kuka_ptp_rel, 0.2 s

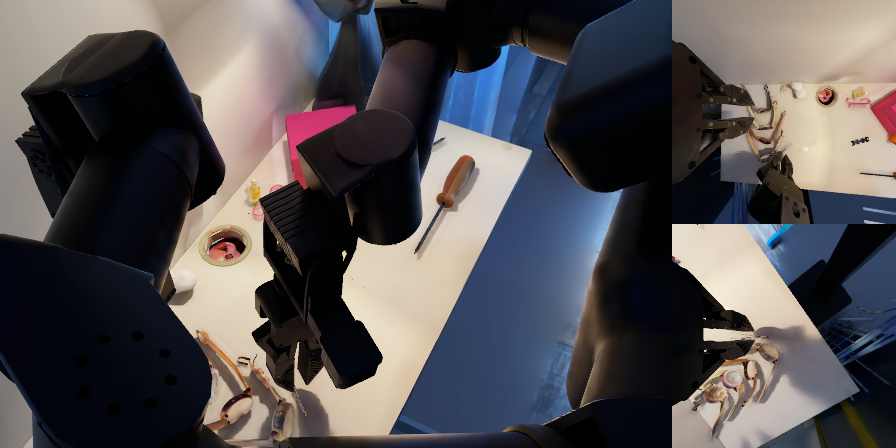R joints -87 -14 98 -116 6 46 77, 332 90 37, 5 7 -100, 56 82 9, 16. L joints -116 35 -106 -104 32 65 -71, 481 146 164, 0 0 -100, -100 0 0, 22. Camera 83 448 818, 31 -57 -76, -88 -47 -1

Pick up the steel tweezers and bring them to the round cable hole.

R: PTP_REL {A1 0.94, A2 -0.07, A3 -0.56, A4 0.07, A5 1.48, A6 -0.13, A7 1.05}
R: GRIP(15.6)
L: GRIP(20.6)
